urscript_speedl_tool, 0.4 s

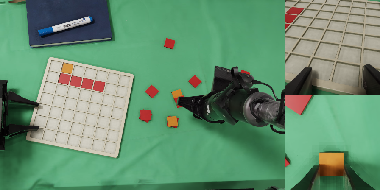R 255 844 245, 5 98 20, 98 -1 -20, 23. L -162 849 219, 94 35 7, 8 -1 -100, 50. Camera 865, 11 94 31, 99 -11 0

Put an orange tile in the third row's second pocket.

speedl(in_tool([-0.027, -0.245, -0.050, 0.08, -0.14, -0.01]), a=5) # right
rq_move(214) # right
speedl(in_tool([0.000, 0.000, 0.000, 0.00, 0.00, 0.00]), a=5) # left
rq_move(126) # left
